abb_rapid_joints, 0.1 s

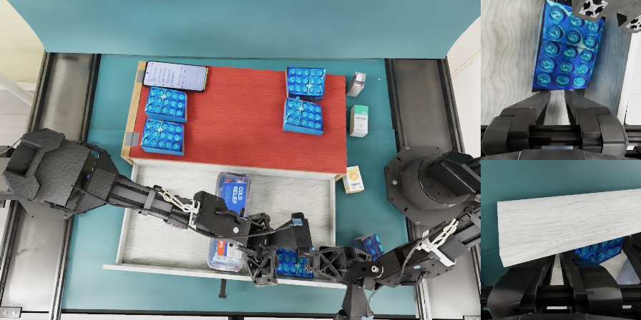R joints 44 7 43 -36 34 -14, -180 -184 28, 10 37 -92, 3 93 38, 0. L joints -17 35 -5 -11 35 -16, -179 -74 30, -22 -38 -90, -96 -7 27, 16. Camera -163 5 806, 28 0 -96, 2 -100 1
T_ROB_R: MoveAbsJ [43.8,6.5,42.7,-35.6,33.6,-14.5], vmax, fine, tool0;
T_ROB_R: g_MoveTo 0.0;
T_ROB_L: MoveAbsJ [-16.9,35.2,-5.4,-11.4,34.8,-15.9], vmax, fine, tool0;
T_ROB_L: g_MoveTo 16.5;

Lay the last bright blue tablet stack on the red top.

T_ROB_R: MoveAbsJ [42.9,7.0,41.8,-35.2,33.6,-15.4], vmax, fine, tool0;
T_ROB_L: MoveAbsJ [-16.8,36.0,-6.8,-11.1,35.5,-16.3], vmax, fine, tool0;
T_ROB_L: g_MoveTo 17.0;
